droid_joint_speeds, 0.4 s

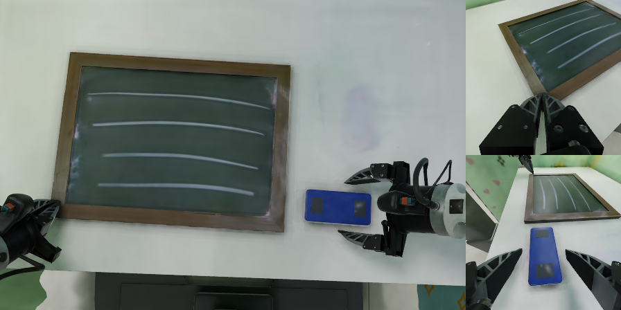R joints -117 -38 95 -111 7 5 68, 254 -193 36, 7 71 -70, 100 -10 0, 80. L joints 132 -75 -125 -125 17 32 -66, 238 310 26, 48 -31 -82, -54 -84 0, 0. Camera 155 2 960, 19 1 -98, 4 -100 0

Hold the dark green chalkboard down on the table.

[0.08, 0.00, -0.10, 0.06, -0.04, -0.07, 0.01, 0.00, -0.01, -0.01, 0.02, 0.03, 0.01, -0.02, 0.02, 1.00]
